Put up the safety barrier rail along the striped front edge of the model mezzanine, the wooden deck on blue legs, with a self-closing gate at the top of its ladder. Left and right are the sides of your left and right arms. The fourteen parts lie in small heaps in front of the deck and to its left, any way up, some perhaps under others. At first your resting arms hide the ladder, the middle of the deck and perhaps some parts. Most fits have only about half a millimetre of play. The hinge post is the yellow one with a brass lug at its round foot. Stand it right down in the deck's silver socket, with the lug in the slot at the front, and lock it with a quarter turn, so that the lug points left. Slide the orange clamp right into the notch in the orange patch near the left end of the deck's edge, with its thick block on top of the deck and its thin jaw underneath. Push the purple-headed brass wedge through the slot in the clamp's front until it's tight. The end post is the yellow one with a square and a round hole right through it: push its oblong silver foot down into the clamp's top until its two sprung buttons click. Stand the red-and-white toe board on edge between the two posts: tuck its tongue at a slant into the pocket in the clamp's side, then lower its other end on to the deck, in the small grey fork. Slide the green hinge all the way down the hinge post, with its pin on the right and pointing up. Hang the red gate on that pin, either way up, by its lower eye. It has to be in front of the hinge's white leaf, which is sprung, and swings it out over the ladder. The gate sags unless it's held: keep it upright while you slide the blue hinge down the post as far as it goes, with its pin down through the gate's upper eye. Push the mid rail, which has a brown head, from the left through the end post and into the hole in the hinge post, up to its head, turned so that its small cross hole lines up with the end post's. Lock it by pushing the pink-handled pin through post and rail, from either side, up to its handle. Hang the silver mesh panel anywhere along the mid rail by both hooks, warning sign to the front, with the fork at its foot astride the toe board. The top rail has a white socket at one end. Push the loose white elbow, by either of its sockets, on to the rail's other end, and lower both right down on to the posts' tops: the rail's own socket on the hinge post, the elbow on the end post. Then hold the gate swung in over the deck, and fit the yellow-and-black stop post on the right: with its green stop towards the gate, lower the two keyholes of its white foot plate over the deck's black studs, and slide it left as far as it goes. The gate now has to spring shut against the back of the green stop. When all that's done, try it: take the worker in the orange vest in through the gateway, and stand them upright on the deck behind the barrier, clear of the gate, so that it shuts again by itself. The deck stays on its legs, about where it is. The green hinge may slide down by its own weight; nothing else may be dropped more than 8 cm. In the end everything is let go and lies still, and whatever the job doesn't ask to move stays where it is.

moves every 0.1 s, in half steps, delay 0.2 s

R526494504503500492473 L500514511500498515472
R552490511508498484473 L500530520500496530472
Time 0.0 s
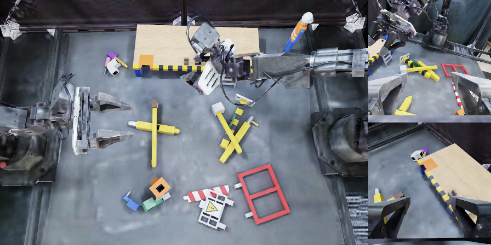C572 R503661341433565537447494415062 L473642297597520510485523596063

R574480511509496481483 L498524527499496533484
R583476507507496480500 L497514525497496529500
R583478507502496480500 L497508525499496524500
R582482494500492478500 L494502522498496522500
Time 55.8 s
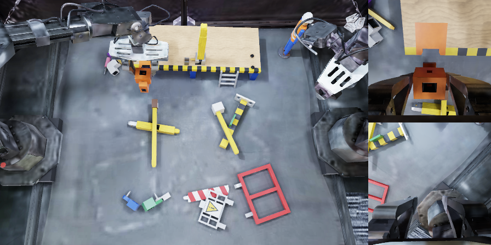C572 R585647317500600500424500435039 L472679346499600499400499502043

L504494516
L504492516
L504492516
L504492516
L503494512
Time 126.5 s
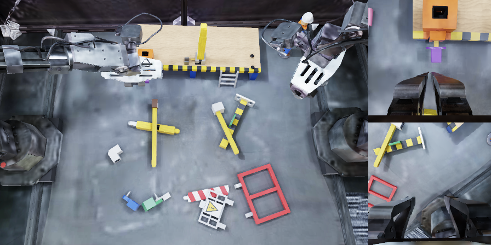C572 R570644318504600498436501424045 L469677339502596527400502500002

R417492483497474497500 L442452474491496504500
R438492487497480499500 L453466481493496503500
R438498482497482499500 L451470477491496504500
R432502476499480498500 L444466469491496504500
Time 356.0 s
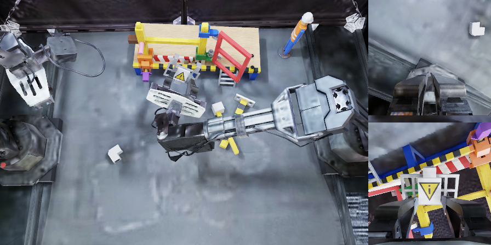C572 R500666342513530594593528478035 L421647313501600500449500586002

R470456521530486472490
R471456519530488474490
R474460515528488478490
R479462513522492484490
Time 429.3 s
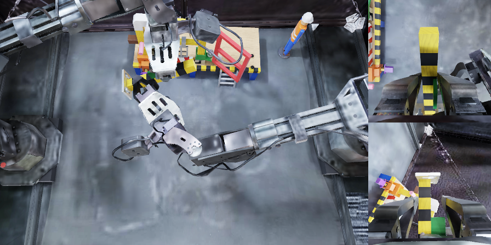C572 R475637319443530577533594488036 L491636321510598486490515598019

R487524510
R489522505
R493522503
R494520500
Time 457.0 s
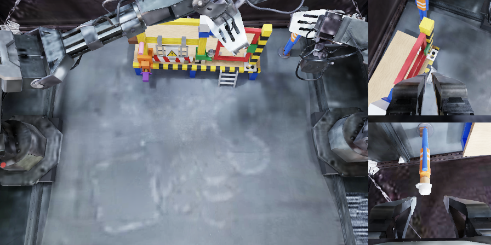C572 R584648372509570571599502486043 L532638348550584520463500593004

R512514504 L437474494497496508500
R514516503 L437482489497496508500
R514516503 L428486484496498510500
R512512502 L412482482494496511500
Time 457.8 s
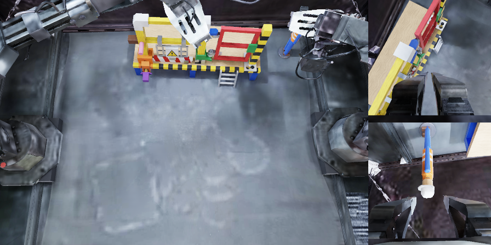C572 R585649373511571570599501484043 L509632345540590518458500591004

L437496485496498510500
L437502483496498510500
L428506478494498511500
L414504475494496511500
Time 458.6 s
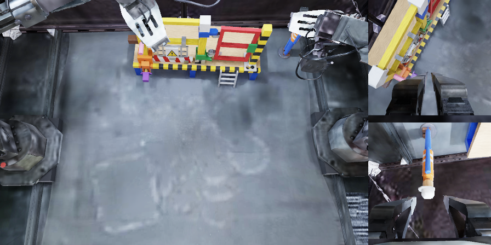C572 R585650372511571570599501484043 L487630340531594515454501589004

L440510482496498510500
L438516482496498510500
L431522475495498513500
L416522470493498514500
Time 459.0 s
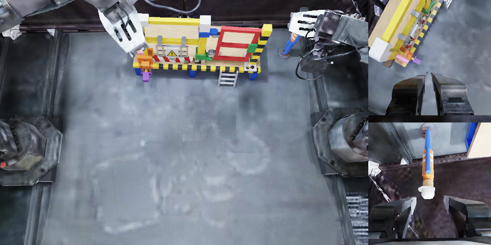C572 R585650372511571570599501484043 L476630336526595514453500588004

L440520480494498511500
L441522479494498511500
L432528472493498514500
L421530466491498515500
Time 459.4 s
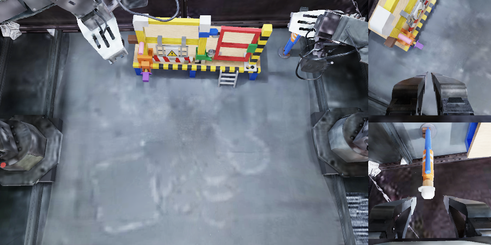C572 R585650372511571570599501484043 L465631333522597512452500587004

L442524476494498511500
L444528476492498512500
L434532471493498514500
L423536465491498515500
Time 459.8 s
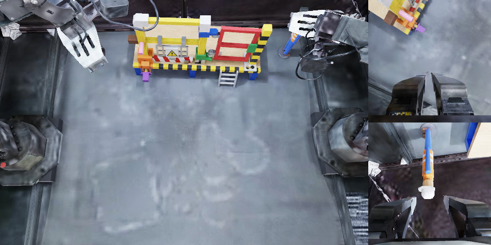C572 R585650372511571570599501484043 L454633328518598510450500587004

L444528476492498512500
L445532473493498514500
L437538468491498515500
L426542463492498516500
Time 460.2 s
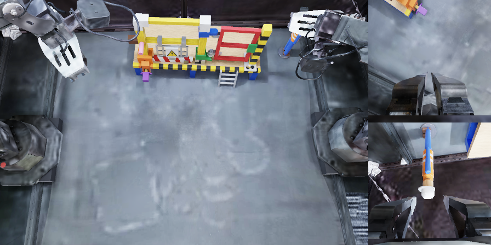C572 R585650372511571570599501484043 L444635324514599508449501586004

L446534475492498512500
L451534477492498512500
L453534476491498515500
L454536474491500515500
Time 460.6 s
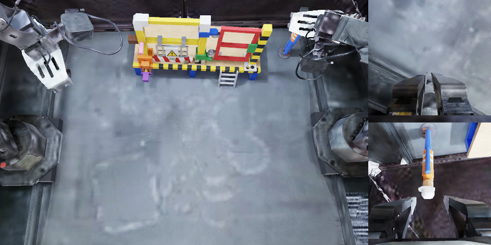C572 R585650372511571570599501484043 L434639319510599506447501585004

L460532478492500512500
L472526486493500509500
L476524488493498509500
L478524488494500511500
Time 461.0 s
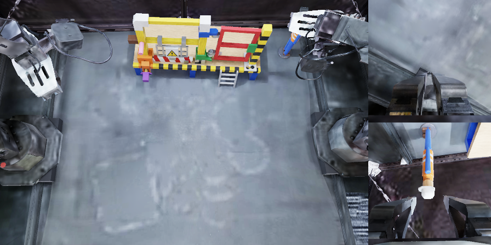C572 R585650372511571570599501484043 L428642316507600504447501585004

L479524485494500511500
L479524487494500511500
L480524489493500509500
L479524487493500509500
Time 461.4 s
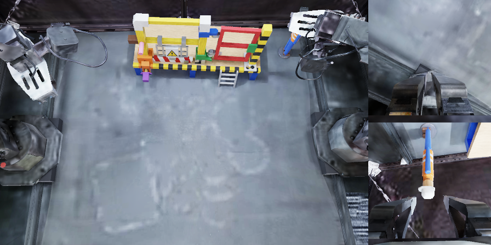C572 R585650372511571570599501484043 L425643315506600503446501584004

L479522487493500509500
L485520491494500511500
L491518493493500509500
L493518494495500509500
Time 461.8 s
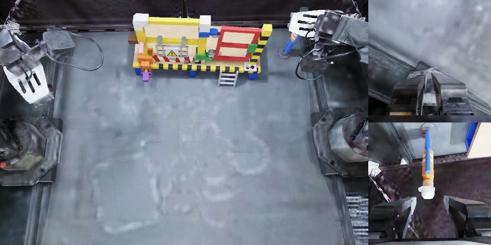C572 R585650372511571570599501484043 L423644313505600502446501584004

L494518496495500509500
L494518496495500509500
L494516496495500509500
L497512497497500508500
L497508497496500506500
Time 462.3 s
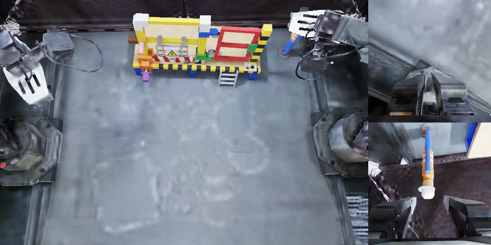C572 R585650372511571570599501484043 L422645313504600501446501584004

L499506498
hold
hold
hold
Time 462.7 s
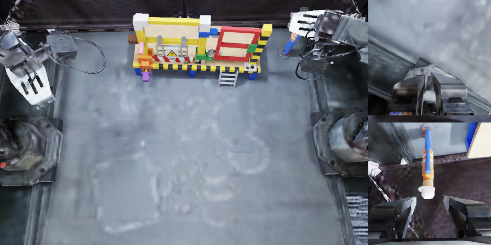C572 R585650372511571570599501484043 L422646313501600500445501584004

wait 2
R502504504
R502510506
R504514509
R504516509
R501512508
R502510510
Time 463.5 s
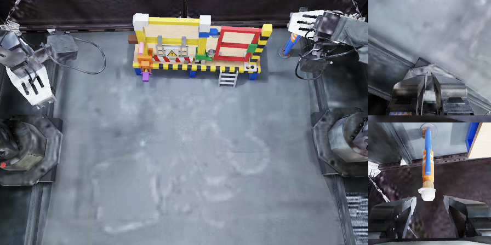C572 R586651373511571570599501484043 L422647312501600499445501584004

R502512510
R503512512
R502512510
R503512512
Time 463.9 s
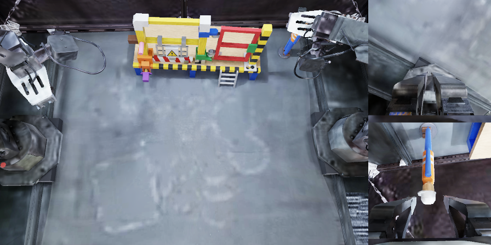C572 R586653375511571570599501484043 L422647312501600499445501584004

R503514512
R503514512
R502512510
R500508506
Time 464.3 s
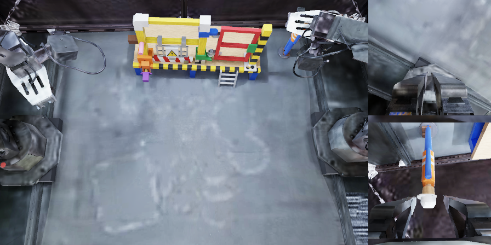C572 R586655377511571570599501484043 L422647312501600499445501584004

R502504504
hold
hold
hold
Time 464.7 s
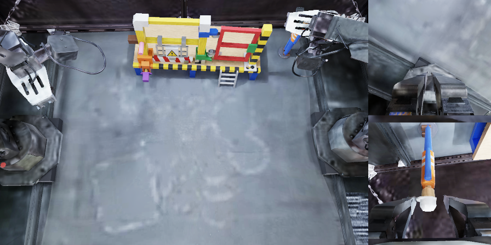C572 R586656378511571570599501484043 L422647312501600499445501584004

R500500500500500500460
R500500500498500501460
R500500500498500501471
R500500500500500500472
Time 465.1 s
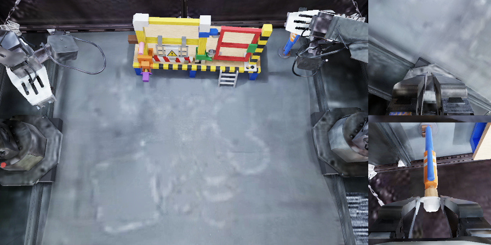C572 R587656378511571570599501484029 L422647312501600499445501584004

R500500500500500500472
R500500500500498500472
hold
hold
hold
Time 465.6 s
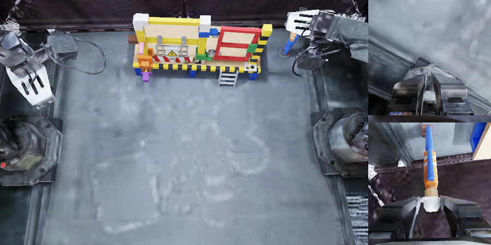C572 R587656378510571570599501484029 L422647312501600499445501584004

hold
R498474501501500502490
R496450502503500503490
R494432502
R491422504506502504490
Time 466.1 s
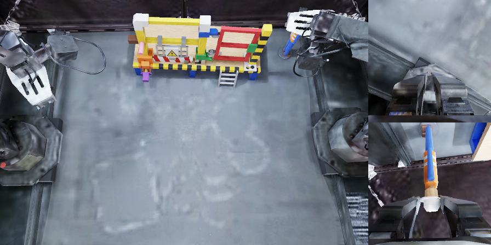C572 R587655378510572569599500485029 L422647312501600499445501584003

R474440480502500504490
R457456455499496503490
R460470460499494503490
R459476454
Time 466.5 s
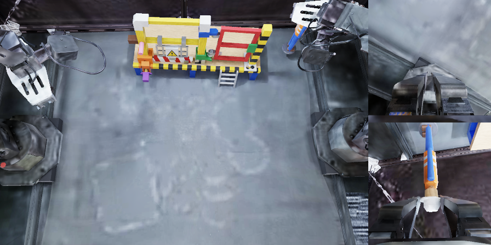C572 R586647376511572569599501484029 L422647312501600499445501584003

R461478447500498504490
R451480434
R461480453
R468480450502496504490
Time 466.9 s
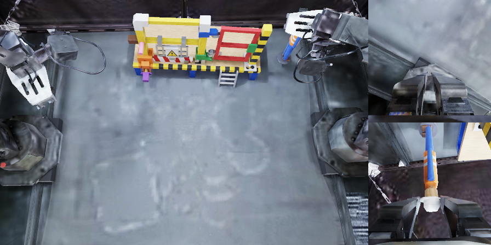C572 R580645366509573567599500486029 L422647312501600499445501584003

R472478442
R467476425502496506490
R472480444504496505490
R473476446504494505490
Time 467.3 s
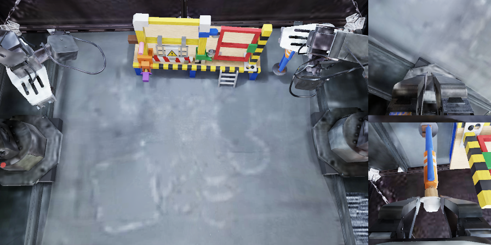C572 R575644356508574567599500488029 L422647312501600499445501584003

R475474441503496503490
R469470426506494504490
R475476445504496505490
R457476470504496505490
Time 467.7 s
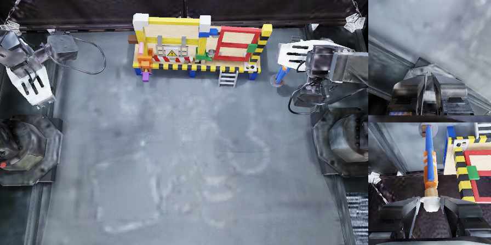C572 R571642344506573568600501491029 L422647312501600499445501584003

R436474488504500505490
R417472487504498505490
R437478489
R436484498
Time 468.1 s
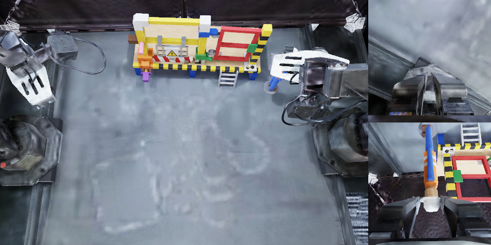C572 R564640339504573569600502492029 L422647312501600499445501584003

R425486507
R416486511504498505490
R419488514504498505490
R430490514504500505490
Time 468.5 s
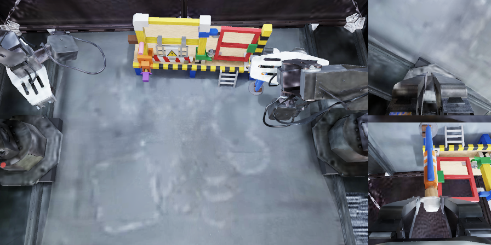C572 R552639338503572569600502494029 L422647312501600499445501584003

R443492515504500505490
R455490517504500505490
R464490517504500505490
R470490517
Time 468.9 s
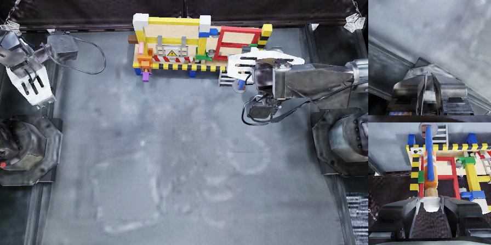C572 R542640339502572570600502495029 L422647312501600499445501584003

R476488514
R485486515
R491484519
R494484522
